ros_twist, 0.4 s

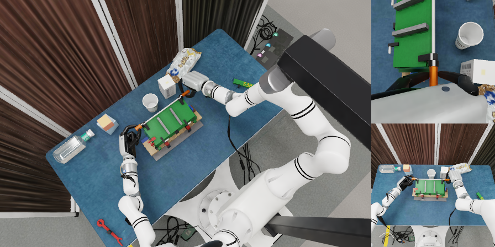R 522 -104 185, 0 49 -87, 100 -1 -1, 13, tips -10 82 127, -8 120 133, -15 88 81, -33 87 76, -52 92 73. L 524 143 186, 17 -94 31, 91 3 -41, 18, tips -7 78 136, -5 120 143, 6 89 89, 23 90 84, 42 97 82. Camera 139 207 1201, 26 -21 -94, -64 -77 0

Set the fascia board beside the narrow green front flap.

right_twist: {linear: {x: -0.001, y: -0.002, z: 0.000}, angular: {x: 0.00, y: 0.00, z: 0.00}}
right_gripper: {position: 0.033}
right_thumb: {thumb_x: 0.000, thumb_y: -0.012, thumb_z: 0.004}
right_index: {index_x: -0.001, index_y: 0.012, index_z: 0.005}
right_middle: {middle_x: 0.000, middle_y: 0.000, middle_z: 0.000}
right_ring: {ring_x: 0.000, ring_y: 0.000, ring_z: 0.000}
right_little: {little_x: 0.000, little_y: 0.000, little_z: 0.000}
left_twist: {linear: {x: -0.002, y: -0.005, z: 0.002}, angular: {x: 0.00, y: -0.01, z: -0.02}}
left_gripper: {position: 0.037}
left_thumb: {thumb_x: 0.000, thumb_y: -0.013, thumb_z: 0.004}
left_index: {index_x: 0.000, index_y: 0.008, index_z: 0.003}
left_middle: {middle_x: 0.000, middle_y: 0.000, middle_z: 0.000}
left_ring: {ring_x: 0.000, ring_y: 0.000, ring_z: 0.000}
left_little: {little_x: 0.000, little_y: 0.000, little_z: 0.000}
